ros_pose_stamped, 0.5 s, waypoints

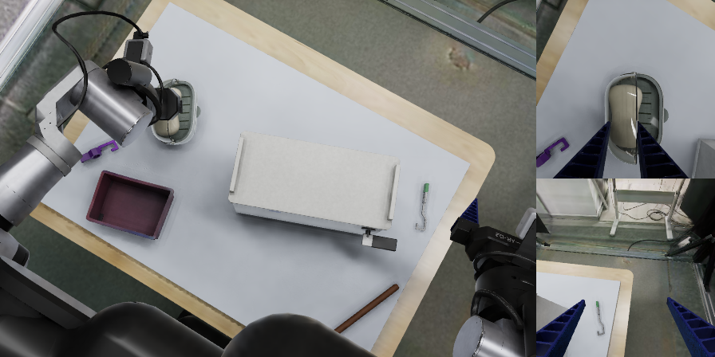R 445 -221 227, 81 13 -58, 15 -99 0, 103. L 350 395 86, 35 8 -93, 47 -88 10, 34. Camera 149 44 1125, 17 10 -98, 50 -86 0
right_pose: {position: {x: 0.4445, y: -0.2212, z: 0.2268}, orientation: {x: -0.886, y: -0.069, z: -0.458, w: 0.036}}
right_gripper: {position: 0.1034}
left_pose: {position: {x: 0.3495, y: 0.3948, z: 0.0858}, orientation: {x: 0.952, y: 0.246, z: 0.182, w: 0.005}}
left_gripper: {position: 0.0341}

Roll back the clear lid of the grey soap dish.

left_pose: {position: {x: 0.3470, y: 0.3968, z: 0.0764}, orientation: {x: 0.947, y: 0.254, z: 0.191, w: 0.050}}
left_gripper: {position: 0.0003}
